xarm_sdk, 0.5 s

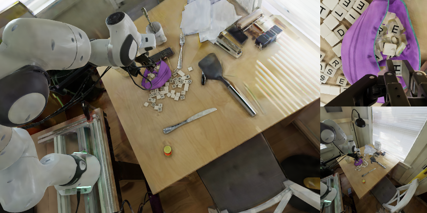R 412 369 67, 0 -1 -100, -57 82 -1, 17. Camera 552 -198 868, -17 41 -90, 92 -27 -29
arm.set_servo_cartesian([411.7, 368.5, 67.4, -179.3, -0.3, -145.3])
arm.set_gripper_position(165)

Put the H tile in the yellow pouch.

arm.set_servo_cartesian([416.9, 377.9, 59.8, -179.7, -0.2, -145.3])
arm.set_gripper_position(0)
